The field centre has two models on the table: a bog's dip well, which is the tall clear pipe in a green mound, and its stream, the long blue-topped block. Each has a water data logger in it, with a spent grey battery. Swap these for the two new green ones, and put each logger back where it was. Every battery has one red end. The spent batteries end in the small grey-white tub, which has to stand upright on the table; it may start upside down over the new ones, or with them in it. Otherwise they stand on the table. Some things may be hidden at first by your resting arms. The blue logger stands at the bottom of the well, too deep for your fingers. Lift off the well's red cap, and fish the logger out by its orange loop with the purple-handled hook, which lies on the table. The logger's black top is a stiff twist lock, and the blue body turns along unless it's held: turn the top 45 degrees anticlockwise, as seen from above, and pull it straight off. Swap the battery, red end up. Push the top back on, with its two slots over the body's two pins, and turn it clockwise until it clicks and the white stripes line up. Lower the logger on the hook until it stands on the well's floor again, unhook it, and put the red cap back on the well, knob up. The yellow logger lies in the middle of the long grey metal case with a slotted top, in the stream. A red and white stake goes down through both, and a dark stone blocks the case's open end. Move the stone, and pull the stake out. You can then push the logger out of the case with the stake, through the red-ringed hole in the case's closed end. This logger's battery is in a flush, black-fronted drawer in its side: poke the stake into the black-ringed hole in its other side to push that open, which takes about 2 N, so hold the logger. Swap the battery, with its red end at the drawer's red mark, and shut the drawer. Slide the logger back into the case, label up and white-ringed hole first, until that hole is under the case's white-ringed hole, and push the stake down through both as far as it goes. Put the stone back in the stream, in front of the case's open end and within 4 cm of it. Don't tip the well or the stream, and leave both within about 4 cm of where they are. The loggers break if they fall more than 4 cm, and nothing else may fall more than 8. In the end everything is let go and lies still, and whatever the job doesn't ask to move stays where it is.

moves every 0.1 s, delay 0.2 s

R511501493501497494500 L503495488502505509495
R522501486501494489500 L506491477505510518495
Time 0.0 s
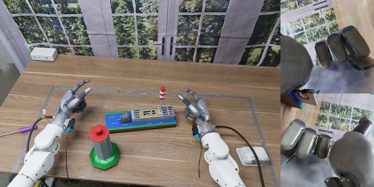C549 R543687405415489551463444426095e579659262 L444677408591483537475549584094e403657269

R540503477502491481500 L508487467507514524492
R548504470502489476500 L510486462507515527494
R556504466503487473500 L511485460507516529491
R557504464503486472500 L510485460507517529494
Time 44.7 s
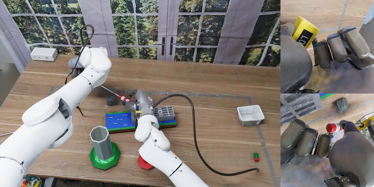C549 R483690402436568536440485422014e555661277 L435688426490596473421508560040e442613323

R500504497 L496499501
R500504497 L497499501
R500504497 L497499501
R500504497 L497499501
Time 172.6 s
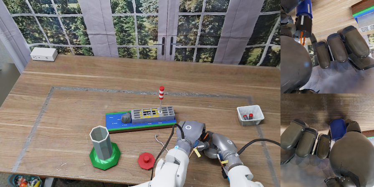C549 R564715361456585529443499418033e589652223 L562697360544588519490484598034e449660282

L499500504490500499490
L500499504489500498490
L500502503493500499490
L499505501
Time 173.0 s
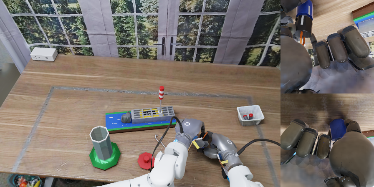C549 R563715361456585529443499418033e589652223 L562698361545589508490497599034e449658284

L499508499
L498511498
L498511498
L497510498
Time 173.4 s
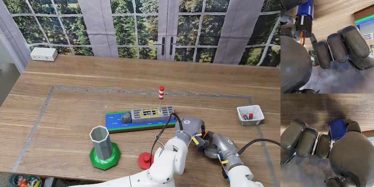C549 R564715361457585530443499418033e589652223 L562698362547588505490499600034e449658285

L497510498
L496510498
L496509498
L496509498
L497509498
L497509498
L497509498
L497508498
L497508498
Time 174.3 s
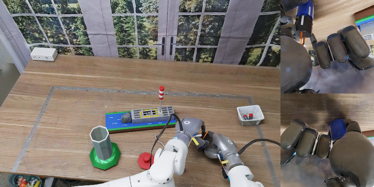C549 R564715361457585530443499418033e589652223 L563699362547588505490499599034e449658285

L497507498
L497507498
L497506498
L498505498
L499503499
L499502499
L499502499
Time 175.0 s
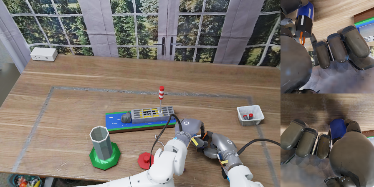C549 R563715361456585529443499418033e589652223 L562700362546589505490500599034e448658285

L499502499
L499502499
L499502499
L499502499
L499502499
L499502499
L499502499
L499502499499507500490
L499502500499515500490
L498502501499518500490
L497502501500519501490
L497502501500519501490
L498502502500519501490
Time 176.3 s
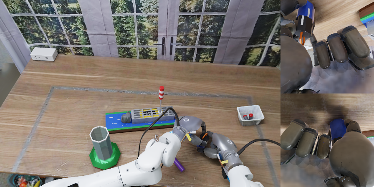C549 R564715361456585530443499418033e589652223 L562700362547588497506501600034e442656289

L498502502500519501490
L498502502500519501490
L498503502500519501490
L498503502501519501490
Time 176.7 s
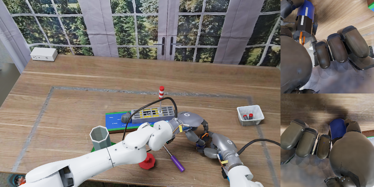C549 R564715361456585530443499418033e589652223 L562700362544588482536501593034e436649299

L499503502501518502490
L499503502501518502490
L499503502501511502490
L499503502501503502490
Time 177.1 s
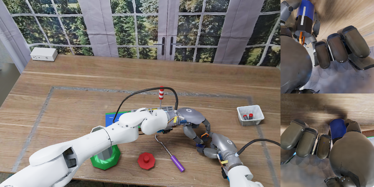C549 R563715361456585529443499418033e589652223 L562700362539588471558501581034e440641307

L499503500
L499503500
L499503500
L499503500
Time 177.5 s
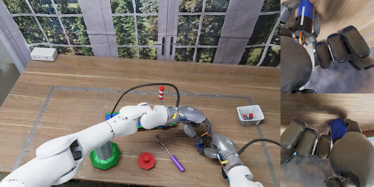C549 R564715361456585529443499418033e589652223 L562700363536588469563501578034e444637310

L499502500
L499502500
L499503500
L499503500
L499502500
L499502500
L499503500
L499502500501501501514
L499502500501501501511
L499502500501500501511
hold
L504496498
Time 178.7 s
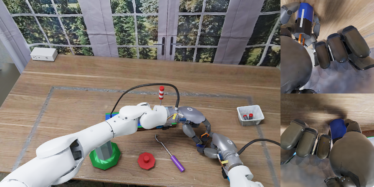C549 R564715361456585529443499418033e589652223 L561701363535588469563502577038e444637310

L504496499
L503496499
R500501500500500500517 L495490505
R500501500500500500517 L487483511
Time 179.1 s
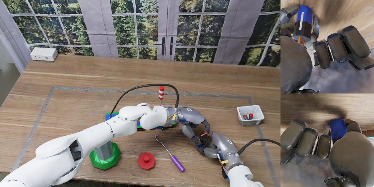C549 R564715361456585530443499418033e589652223 L561702363535589470563502578040e443637310

R506492496500500500514 L472480518505502503500
R511484492 L461481524509503508500
R518471490498498499500 L461489512516505513495
R523464489497496498500 L466496497521507517495
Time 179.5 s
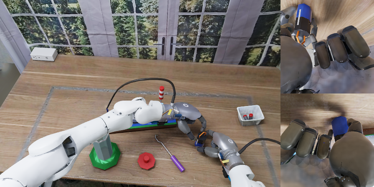C549 R564712360456584530443500418044e590651223 L554697366531591472565501576040e438636312

R529454498494488493500 L481505470522509519495
R531450504491480490500 L493509455521509519500
R533449520491477488500 L500510445521510518495
R533455531490477488500 L499513444521510519500
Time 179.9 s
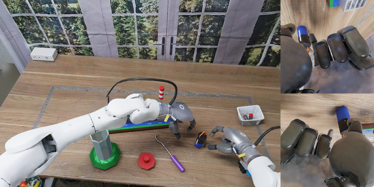C549 R571698357456588517455494411044e599642224 L542697364505600499572497569034e426634312

R524472542491479489500 L499513445520509519495
R517486549492481490500 L500512446519509518500
R509498539493486493500 L502509455515508513500
R506497533495490495500 L501509465511506510500
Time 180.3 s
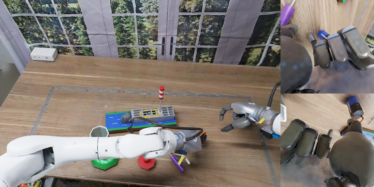C549 R581684368468594492483486402044e612627248 L540702344480593531581498559026e425636310

R501497520498495498500 L500505483506502506500
R498498508 L501502493
R499502500
R500503498 L499500502
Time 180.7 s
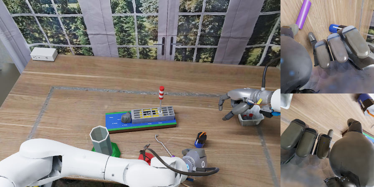C549 R583682379475595483494481402044e610625267 L540705332472585545585500553025e430638309

R500503498 L499500502
R500503498 L499500502
R500502498
R500502499
hold
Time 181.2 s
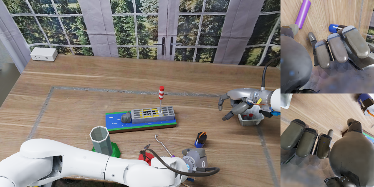C549 R583683379475595483494481402044e610625267 L540704333472585545585500553025e430638309

hold
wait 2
L497507506
L494514511
L491520513
